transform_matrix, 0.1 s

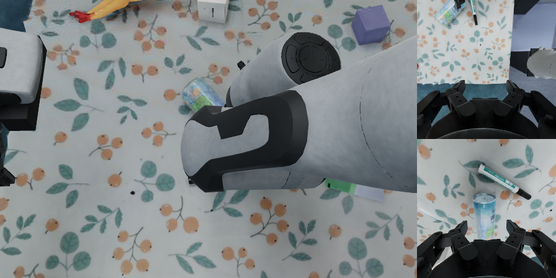R 461 -23 85, 26 23 -94, -64 77 1, 78. L 322 255 295, -1 -1 -100, -100 0 1, 85. Camera 82 17 860, 40 0 -92, -1 -100 0
right matrix: -0.721 -0.642 0.260 0.461 -0.601 0.767 0.226 -0.023 -0.345 0.007 -0.939 0.085; gripper: 0.078
left matrix: 0.001 -1.000 -0.014 0.322 -1.000 -0.001 -0.007 0.255 0.007 0.014 -1.000 0.295; gripper: 0.085

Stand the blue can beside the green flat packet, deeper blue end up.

right matrix: -0.718 -0.647 0.255 0.472 -0.607 0.762 0.224 -0.019 -0.340 0.007 -0.941 0.056; gripper: 0.079
